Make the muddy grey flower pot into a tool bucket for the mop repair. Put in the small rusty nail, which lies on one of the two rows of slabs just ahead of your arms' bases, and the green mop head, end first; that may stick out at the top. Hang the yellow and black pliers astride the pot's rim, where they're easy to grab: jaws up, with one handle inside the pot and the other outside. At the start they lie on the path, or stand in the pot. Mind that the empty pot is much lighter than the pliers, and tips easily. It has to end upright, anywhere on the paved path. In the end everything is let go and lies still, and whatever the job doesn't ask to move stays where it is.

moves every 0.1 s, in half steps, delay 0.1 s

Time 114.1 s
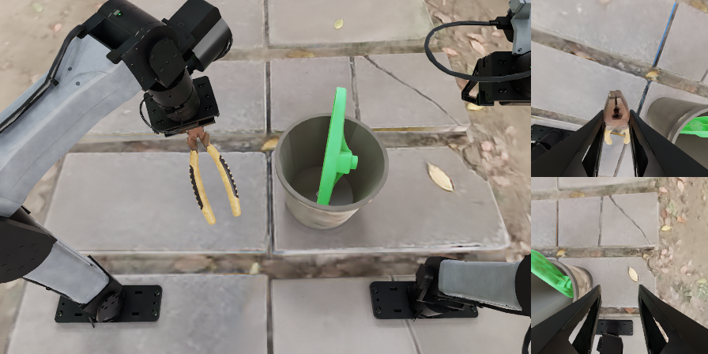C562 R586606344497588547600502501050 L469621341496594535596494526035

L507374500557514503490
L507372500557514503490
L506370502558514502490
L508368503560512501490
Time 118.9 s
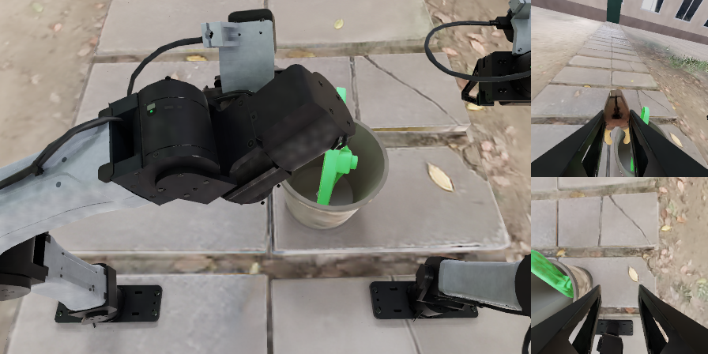C562 R586606344497588547600502501050 L499581331506531595599484499035

L503502500
hold
hold
hold
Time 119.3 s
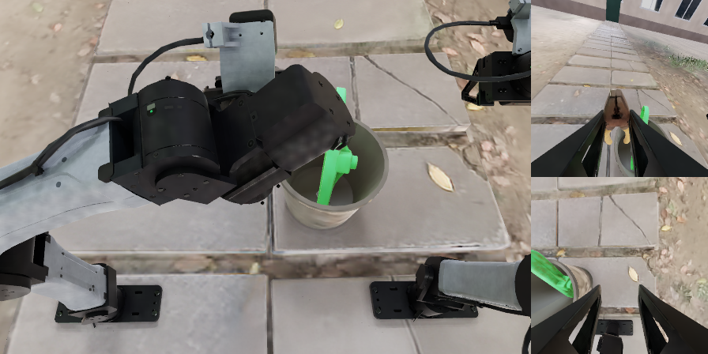C562 R586606344497588547600502501050 L499582331506532595599485499035

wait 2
L502506501
L501512498
L501514498
L501518498
L500514497
L498510499502500494490
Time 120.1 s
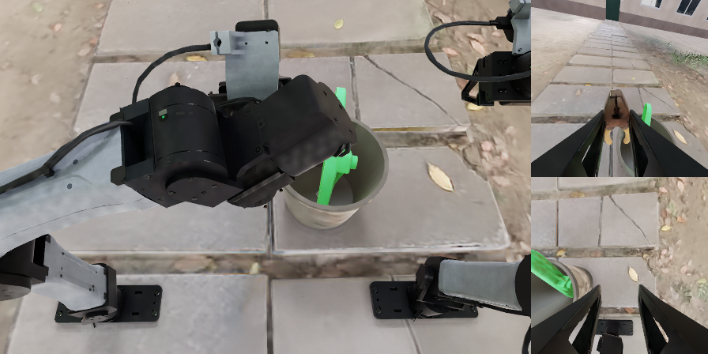C562 R586606344497588547600502501050 L500586331505532594599488499035

L497504498501500491490
L492500497502500490490
L491496496504500488490
L491498496502500490490
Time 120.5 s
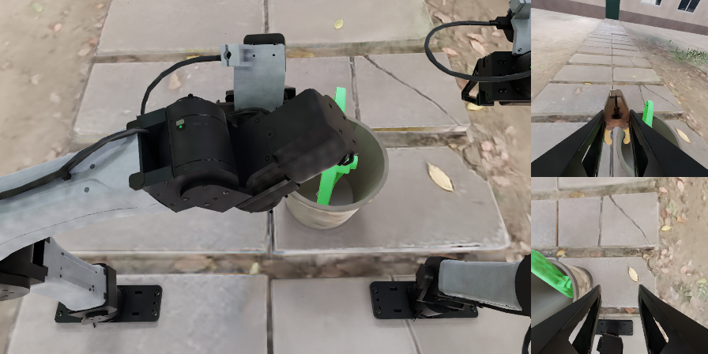C562 R586606344497588547600502501050 L500590331505533594599489499035

L492498497502500490490
L492496497502500490490
L491500496502500490490
L491498496502500490490
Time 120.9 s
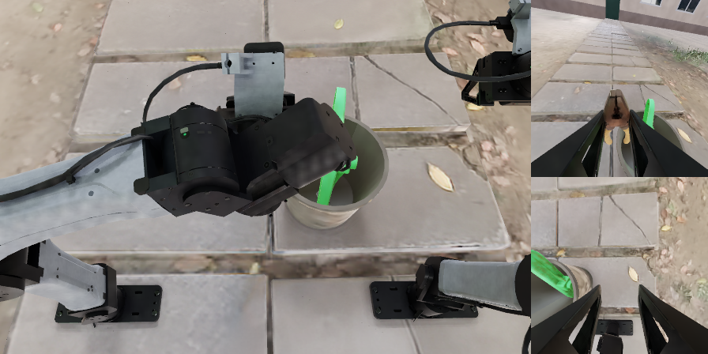C562 R586606344497588547600502501050 L501592332505533594599489499035

L491498496502500490490
L492498497502500490490
L492500497502500490490
L492498497502500490490
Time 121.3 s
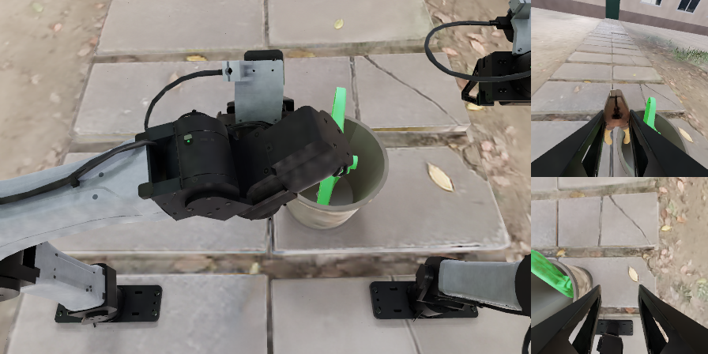C562 R586606344497588547600502501050 L501595332505533594599489499035

L492492497502500490490
L492486497502500490490
L490484498502500490490
L490484498504500491490
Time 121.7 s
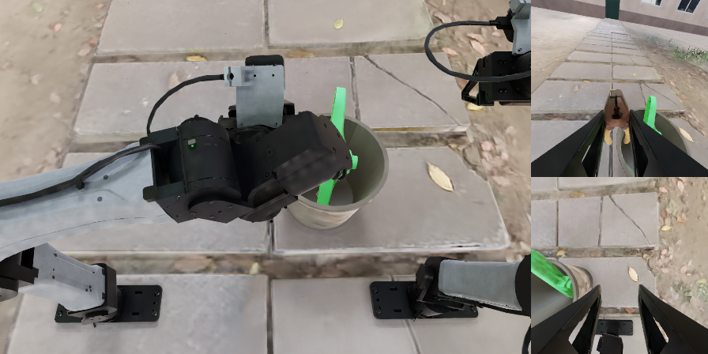C562 R586606344497588547600502501050 L501596332505533594599488499035

L488484496503500492490
L488484496503498492490
L490484498503498492490
L494490498
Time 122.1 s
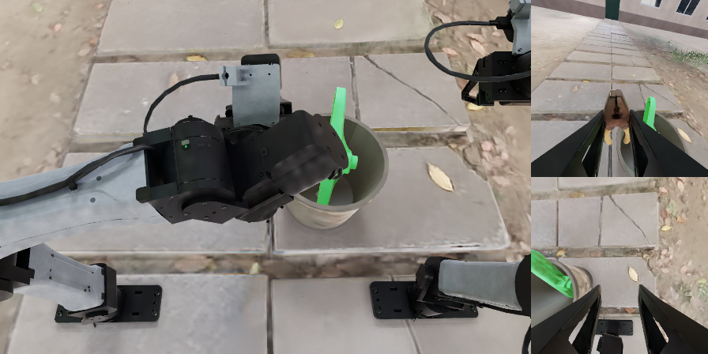C562 R586606344497588547600502501050 L500594331506532595599486498035

L498494499
hold
hold
hold
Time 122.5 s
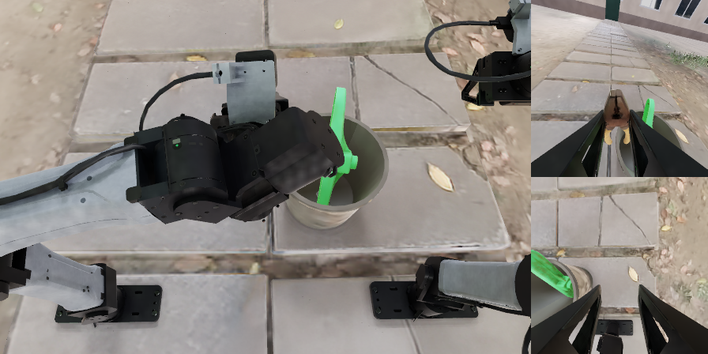C562 R586606344497588547600502501050 L499593331507532595599484498034

L500518503
L502536504
L503550502
L506548502
L507540500502498494490
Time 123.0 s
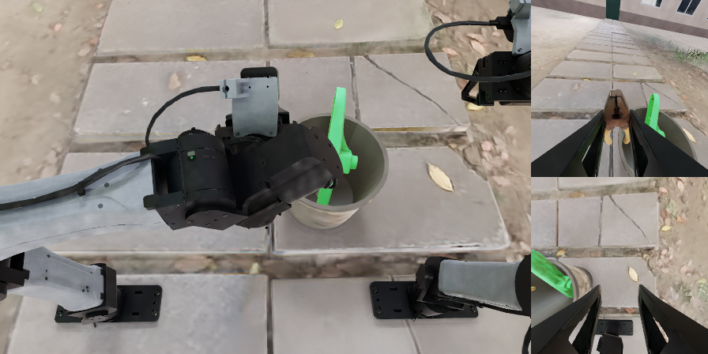C562 R586606344497588547600502501050 L500602331505532594599488499034

L508536503502498494490
L509536501502498494490
L508538503503498495490
L509540501503498495490
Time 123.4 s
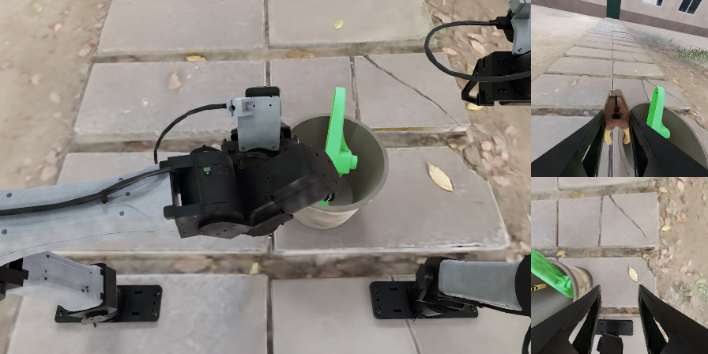C562 R586606344497588547600502501050 L501610332505532594599487499034

L510540502
L509526501
L509522501
L509522501
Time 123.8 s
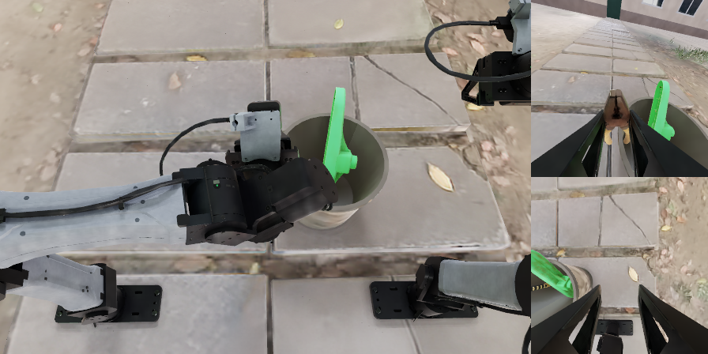C562 R586606344497588547600502501050 L502615332505532595599485500034

L509526501
L509526501
L509518501
L509518501
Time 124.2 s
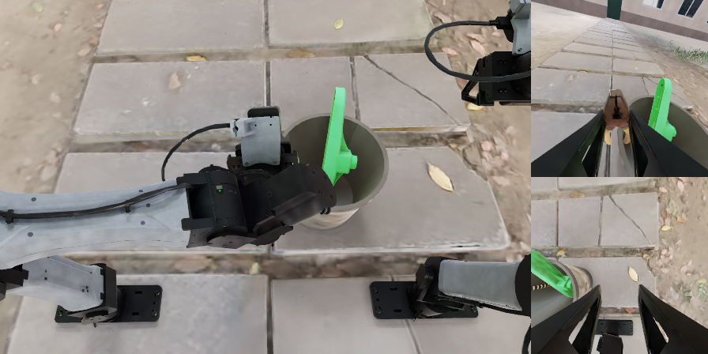C562 R586606344497588547600502501050 L502618332505531595599484500034

L510522500
L510528500
L510528500
L509524501
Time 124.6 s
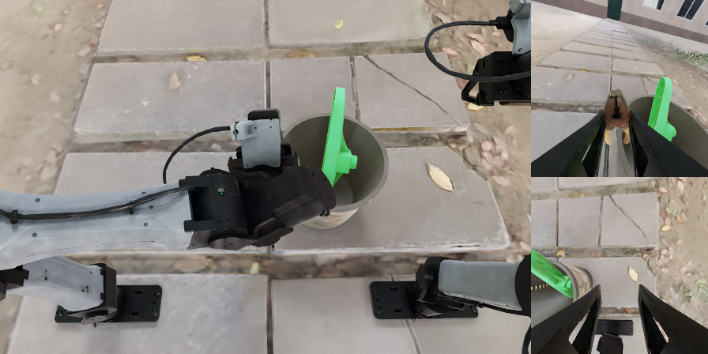C562 R586606344497588547600502501050 L502619332505531595598483500034

L507520500
L507518500
L507516500
L507516500
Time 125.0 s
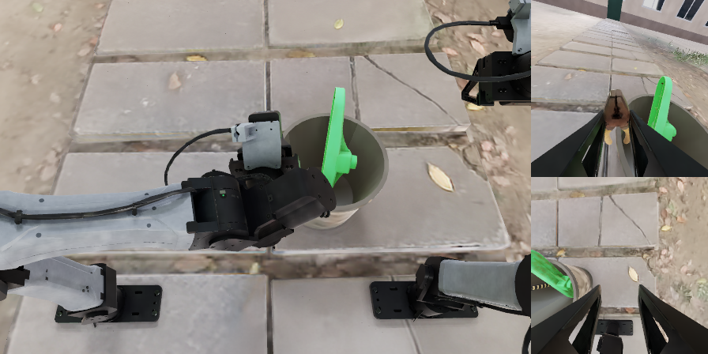C562 R586606344497588547600502501050 L503620332505531595598482500034

L506516499
L504514501
L502508501
L500504500
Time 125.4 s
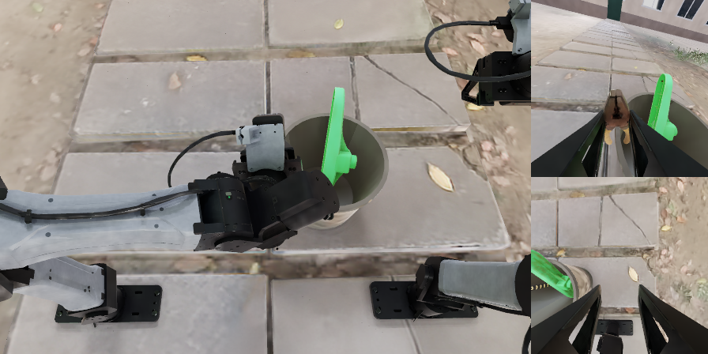C562 R586606344497588547600502501050 L504621332505531595599484500034

hold
hold
L497502500499500502521
L497502500499500502521
L497502500499500502518
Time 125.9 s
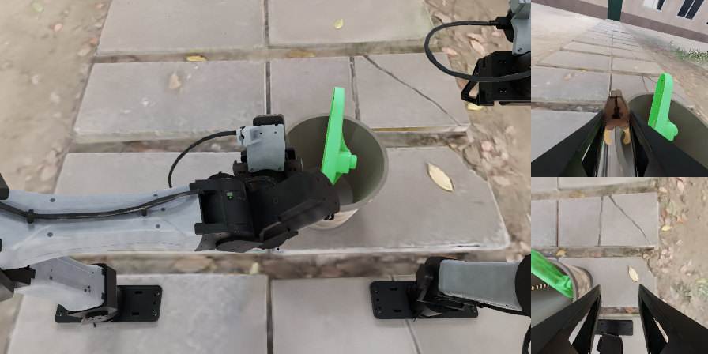C562 R586606344497588547600502501050 L503621332504529596599484501053

L501508498496504502500
L504510498494506501500
L505510496494506501500
L503510495494506501500
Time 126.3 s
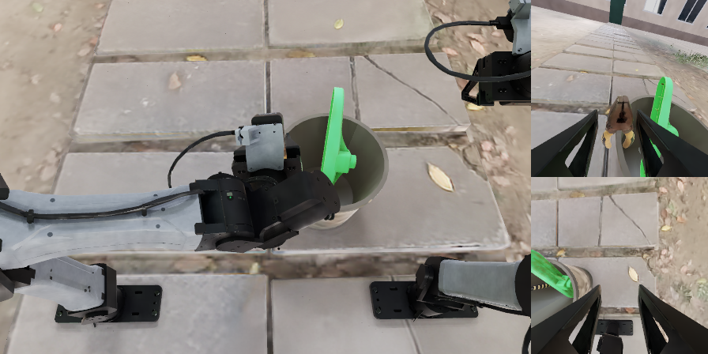C562 R586606344497588547600502501050 L503620333503529596599483502054

L503510495493504503500
L499498480496504502500
L497486463
L495470448
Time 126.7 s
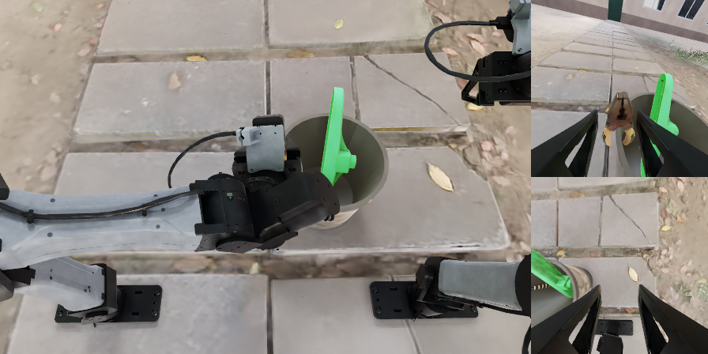C562 R586606344497588547600502501050 L503622330505531595599486499054

L493454441
L470462449502494497500
L448482456506492499500
L424510469505492503500
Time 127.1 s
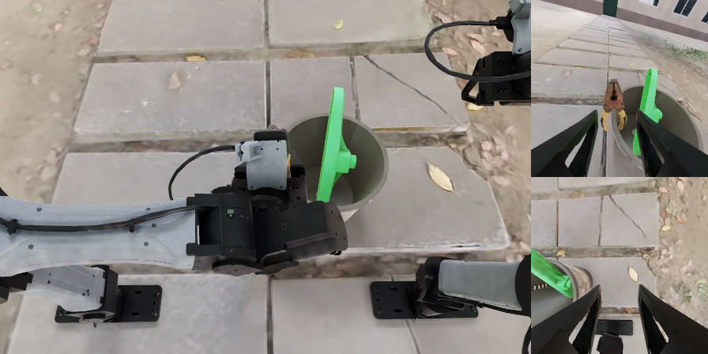C562 R586606344497588547600502501050 L503618321508533594599483497054

L412518475506492502500
L432512489506492502500
L441508493507492500500
L449510493507492500500
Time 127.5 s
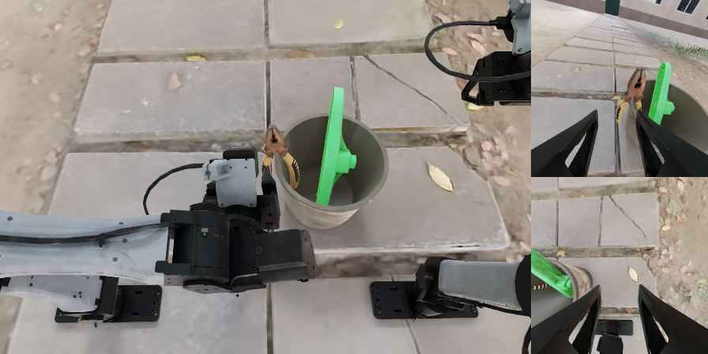C562 R586606344497588547600502501050 L493621317507534594599483499054

L446514489508494503500
L457504494508496503500
L463500496509496501500
L467500499509496501500
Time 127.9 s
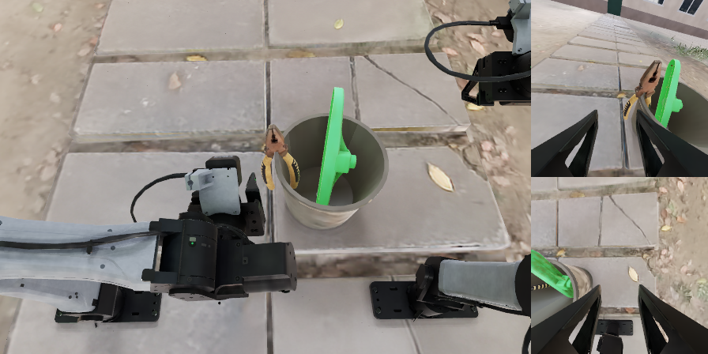C562 R586606344497588547600502501050 L488624316506534594599483500054

L468502497508496503500
L470500498508496503500
L471498499508498503500
L471498499508498503500
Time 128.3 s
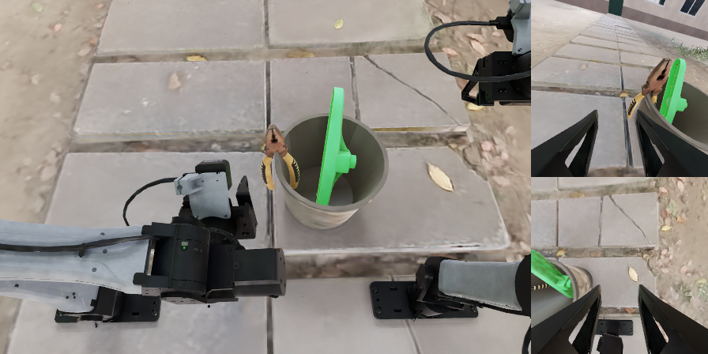C562 R586606344497588547600502501050 L484626315505534594598482501054

L473498500509498504500
L478496499509498504500
L483496500509498504500
L486492502509498504500
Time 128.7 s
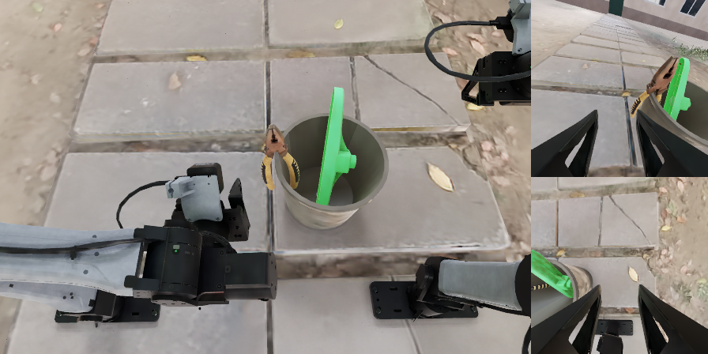C562 R586606344497588547600502501050 L482627314506534594598482501054

L488490504508498503500
L488490504509498504500
L489490502508498506500
L490494503507498505500
